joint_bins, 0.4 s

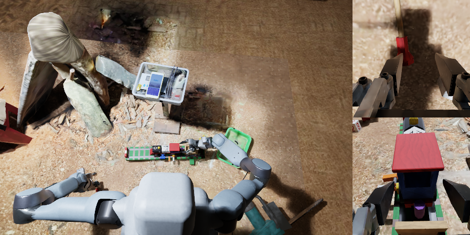R joints -20 48 -54 66 38 19 -49, 401 -46 156, -4 86 -51, 100 3 -3, 62. L joints 82 -5 17 -88 -114 24 -10, 119 529 66, -6 -5 -100, 40 -91 2, 40. Camera 25 -30 1568, 40 1 -92, 3 -100 0

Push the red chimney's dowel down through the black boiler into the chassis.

128 128 128 128 128 128 128 158 147 124 104 135 122 137 124 101
